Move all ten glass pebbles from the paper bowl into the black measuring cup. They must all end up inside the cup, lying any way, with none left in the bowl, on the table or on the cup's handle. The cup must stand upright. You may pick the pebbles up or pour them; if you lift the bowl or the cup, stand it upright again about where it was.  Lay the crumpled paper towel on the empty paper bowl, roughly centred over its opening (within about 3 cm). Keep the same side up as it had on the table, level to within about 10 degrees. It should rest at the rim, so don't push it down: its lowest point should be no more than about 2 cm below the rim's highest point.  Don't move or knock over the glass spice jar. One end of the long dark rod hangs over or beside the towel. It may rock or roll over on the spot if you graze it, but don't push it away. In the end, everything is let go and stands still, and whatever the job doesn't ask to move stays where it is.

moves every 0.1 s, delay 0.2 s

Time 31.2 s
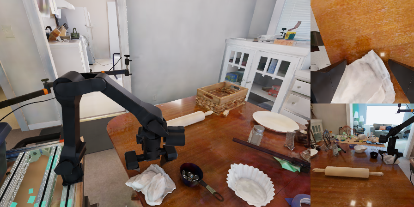C528 R496629359495598517596500527085

R502501489500505500500
R503500485500506500500
R504500486500505500500
R504500485500505500500
R504500486499505500500
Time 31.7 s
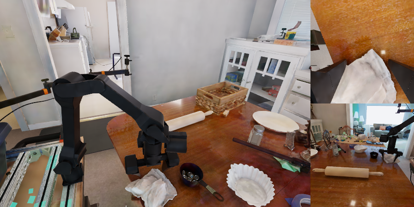C528 R498629353497598517598500519085

R503500487499505500500
R503500487500505500500
R504501487500506500500
R504500486500506500500
R504500486500506500500
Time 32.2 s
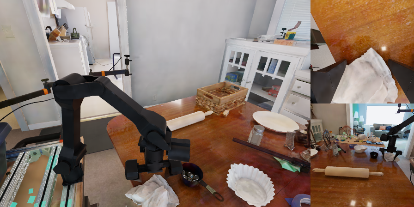C528 R500629346499599516599500511085

R504500486500506500500
R504500486499506500500
R502501490500504500500
R501501494500503500500
R501500495
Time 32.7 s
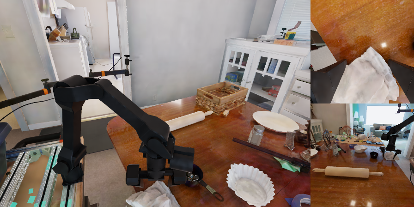C528 R502629340500599516600499501085

R500478502
R499455508
R499465507
R500489502
hold
